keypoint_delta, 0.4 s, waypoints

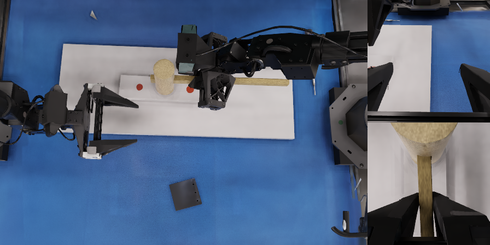R 43 698 241, -50 86 4, 5 -2 100, 10. L -82 671 139, 100 5 -2, -2 0 -100, 65. Camera 794, 4 98 21, 100 -4 0

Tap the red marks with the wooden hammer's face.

R498514499507504508506504488 L500500500500499496500499505
